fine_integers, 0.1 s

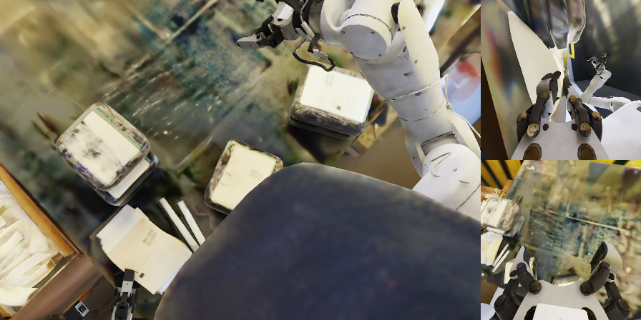R 461 -340 315, 80 24 -55, 28 -96 -2, 121. L 325 196 69, 61 -79 4, -15 -7 99, 3. Camera 175 -6 979, 16 -17 -97, -72 -69 0
46115,-33969,31499,-26237,-3575,-13997,12060,32500,19641,6928,15246,3795,6525,335

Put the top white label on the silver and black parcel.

46115,-33969,31499,-26237,-3575,-13997,12060,32502,19541,10005,15249,3800,6513,0
